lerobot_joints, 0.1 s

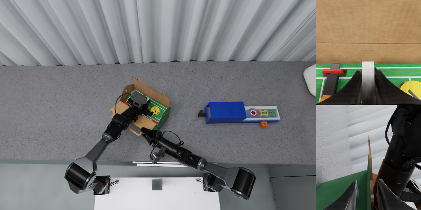R joints 62 77 -36 4 -39 -74, 222 53 181, 57 82 1, 23 -17 96, 20. L joints -32 91 -72 -7 20 7, 398 40 143, 68 -46 -57, -56 -83 0, 12. Camera -1 -4 1056, 38 -1 -92, -3 -100 0
{"right_j1.pos": 61.7, "right_j2.pos": 76.7, "right_j3.pos": -36.5, "right_j4.pos": 3.7, "right_j5.pos": -38.5, "right_j6.pos": -73.5, "right_grip.pos": 20, "left_j1.pos": -32.4, "left_j2.pos": 90.6, "left_j3.pos": -71.7, "left_j4.pos": -7.4, "left_j5.pos": 19.7, "left_j6.pos": 7.4, "left_grip.pos": 12}

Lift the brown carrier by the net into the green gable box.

{"right_j1.pos": 61.7, "right_j2.pos": 76.7, "right_j3.pos": -36.5, "right_j4.pos": 3.7, "right_j5.pos": -38.5, "right_j6.pos": -73.5, "right_grip.pos": 20, "left_j1.pos": -32.6, "left_j2.pos": 91.4, "left_j3.pos": -70.5, "left_j4.pos": -6.5, "left_j5.pos": 24.5, "left_j6.pos": 6.8, "left_grip.pos": 32}
